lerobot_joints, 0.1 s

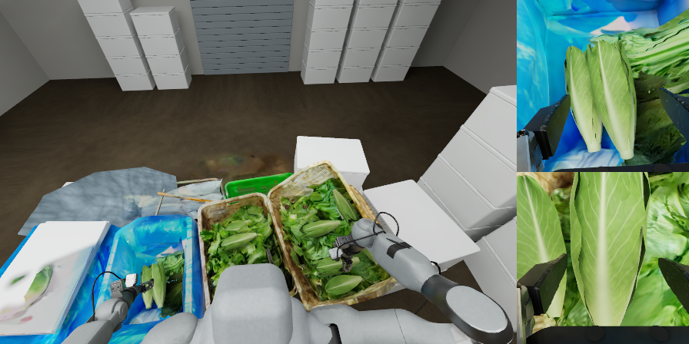R joints -54 -31 7 119 31 -4 -61, 297 -383 565, 4 10 -99, 99 15 6, 86. L joints 8 34 67 -121 -93 9 -3, 276 547 476, 57 10 -82, 18 -98 0, 79. Camera -78 -18 1616, 68 -1 -73, -4 -100 -2
{"right_j1.pos": -54.5, "right_j2.pos": -31.0, "right_j3.pos": 7.2, "right_j4.pos": 119.0, "right_j5.pos": 31.2, "right_j6.pos": -3.9, "right_j7.pos": -60.8, "right_grip.pos": 85, "left_j1.pos": 7.9, "left_j2.pos": 33.9, "left_j3.pos": 67.4, "left_j4.pos": -120.7, "left_j5.pos": -93.2, "left_j6.pos": 9.3, "left_j7.pos": -3.5, "left_grip.pos": 79}

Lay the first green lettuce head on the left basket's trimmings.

{"right_j1.pos": -56.3, "right_j2.pos": -29.6, "right_j3.pos": 7.1, "right_j4.pos": 119.1, "right_j5.pos": 29.8, "right_j6.pos": -4.6, "right_j7.pos": -59.3, "right_grip.pos": 86, "left_j1.pos": 7.9, "left_j2.pos": 33.9, "left_j3.pos": 67.4, "left_j4.pos": -120.7, "left_j5.pos": -93.2, "left_j6.pos": 9.3, "left_j7.pos": -3.5, "left_grip.pos": 79}
